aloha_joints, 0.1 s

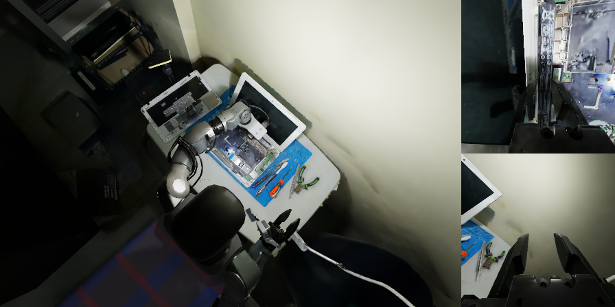R joints 29 -19 8 -30 -40 -18 -28, 209 -170 207, 96 7 28, -16 -68 72, 40. L joints -68 40 -46 45 10 7 -69, 364 149 51, 13 -30 -94, -99 1 -14, 21. Camera 108 16 1004, 13 13 -98, 71 -71 0
[-1.182, 0.696, -0.801, 0.781, 0.167, 0.124, -1.202, 0.26, 0.510, -0.329, 0.133, -0.532, -0.696, -0.322, -0.486, 0.49]

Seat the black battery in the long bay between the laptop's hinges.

[-1.181, 0.673, -0.802, 0.837, 0.166, 0.093, -1.182, 0.18, 0.510, -0.329, 0.133, -0.532, -0.696, -0.322, -0.486, 0.49]
